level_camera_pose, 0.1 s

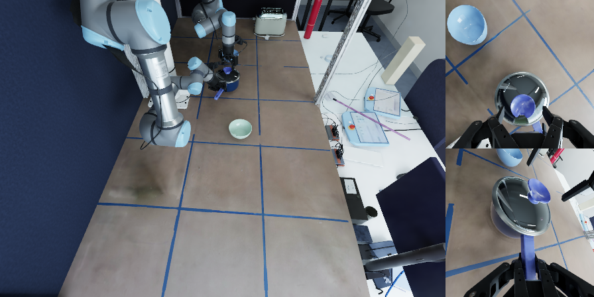R -2 920 1128, 54 81 24, 84 -49 -23, 28. L 28 835 1260, 0 100 0, 74 0 -67, 87. Camera 987, -1 82 58, 100 1 0
R500730532554581524584451477028 L507709565500600500574500433087

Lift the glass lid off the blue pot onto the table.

R500730532554581524584451477000 L507715565500600500574500433074
